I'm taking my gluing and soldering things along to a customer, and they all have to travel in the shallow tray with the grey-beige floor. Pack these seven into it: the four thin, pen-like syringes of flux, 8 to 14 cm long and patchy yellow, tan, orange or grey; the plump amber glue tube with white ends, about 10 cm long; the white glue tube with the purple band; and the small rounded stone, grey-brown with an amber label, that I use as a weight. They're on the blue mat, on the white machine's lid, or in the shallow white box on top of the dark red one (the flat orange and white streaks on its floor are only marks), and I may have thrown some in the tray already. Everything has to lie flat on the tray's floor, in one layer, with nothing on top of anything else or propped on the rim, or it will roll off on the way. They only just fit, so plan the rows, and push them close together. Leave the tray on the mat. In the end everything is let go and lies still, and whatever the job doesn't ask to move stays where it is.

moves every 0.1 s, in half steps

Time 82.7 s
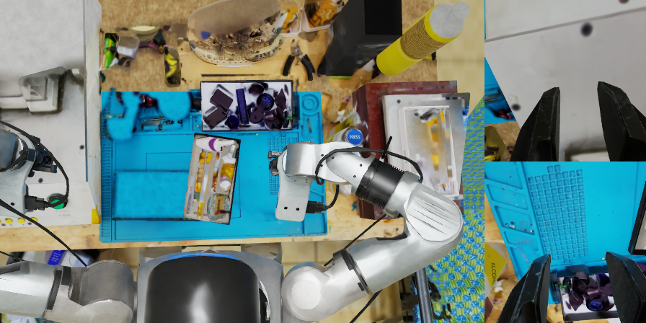C583 R540699262500600500401500512037e577637241 L433691263500600499401500515022e429632230

hold
hold
hold
hold
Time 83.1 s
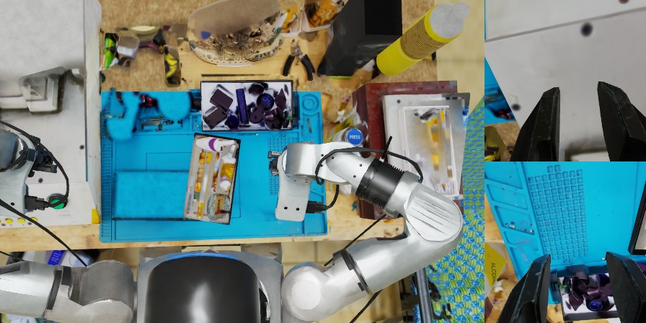C583 R540699262500600500401500512037e577637241 L433691263500600499401500515022e429632230

hold
hold
hold
hold
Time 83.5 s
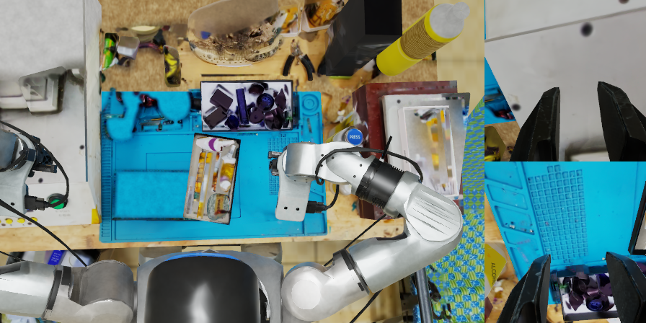C583 R540699262500600500401500512037e577637241 L433691263500600499401500515022e429632230

done
